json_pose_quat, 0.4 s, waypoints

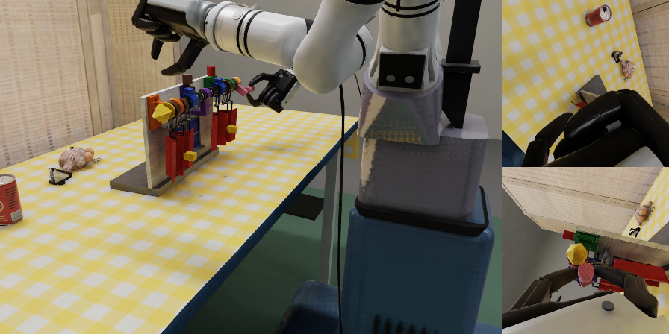R 408 -190 174, 66 73 19, 26 1 -97, 14, tips -7 81 131, -5 120 138, -14 89 85, -32 88 81, -51 93 79. L 346 302 301, 57 -16 -81, 71 -41 58, 27, tips 13 71 133, 16 121 140, 20 86 84, 37 87 77, 55 94 72. Camera -49 878 391, 36 -86 -35, -92 -39 0
{"right": {"position": [0.408, -0.190, 0.174], "rotation": [0.691, -0.612, 0.174, -0.344], "gripper": 0.014, "thumb": [-0.007, 0.081, 0.131], "index": [-0.005, 0.120, 0.138], "middle": [-0.014, 0.089, 0.085], "ring": [-0.032, 0.088, 0.081], "little": [-0.051, 0.093, 0.079]}, "left": {"position": [0.346, 0.302, 0.301], "rotation": [0.227, 0.813, 0.494, 0.210], "gripper": 0.027, "thumb": [0.013, 0.071, 0.133], "index": [0.016, 0.121, 0.140], "middle": [0.020, 0.086, 0.084], "ring": [0.037, 0.087, 0.077], "little": [0.055, 0.094, 0.072]}}

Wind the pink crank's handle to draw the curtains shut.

{"right": {"position": [0.426, -0.189, 0.158], "rotation": [0.691, -0.613, 0.174, -0.342], "gripper": 0.000}, "left": {"gripper": 0.031, "little": [0.056, 0.094, 0.073]}}
